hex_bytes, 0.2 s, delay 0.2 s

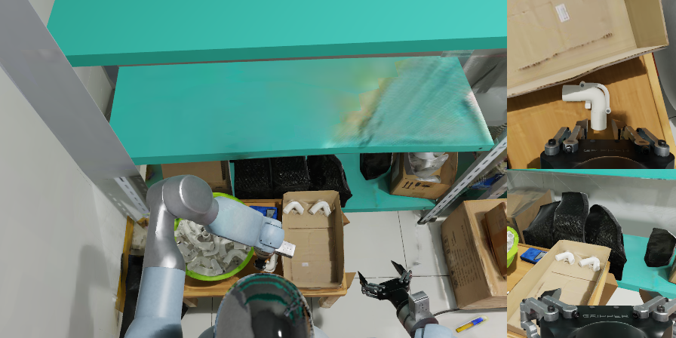R 330 1171 343, -23 56 79, 96 -1 29, 104. L -1 1390 418, -7 100 2, -32 0 -95, 34. Camera 1428, -2 87 50, 100 2 0

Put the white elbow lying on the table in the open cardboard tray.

8008008008008008000007FE803835800800800ABF
